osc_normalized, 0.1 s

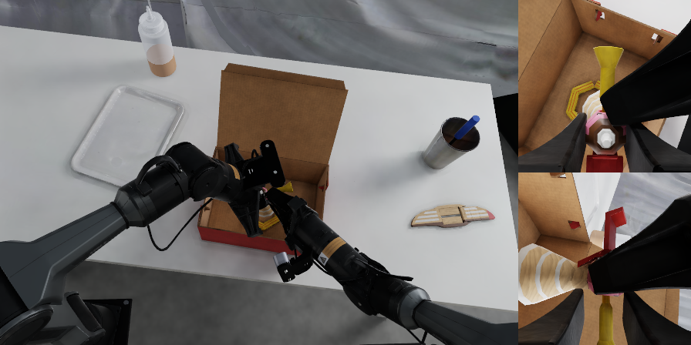R 255 -11 177, 64 72 -26, 10 26 96, 28. L 261 17 178, 25 -42 -87, -92 -40 -7, 27. Camera -2 14 851, 42 2 -91, 14 -99 5

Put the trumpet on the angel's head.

[-0.008, -0.008, 0.005, 0.000, 0.000, 0.000, 0.42, -0.008, -0.010, 0.005, -0.008, 0.003, -0.008, 1.00]
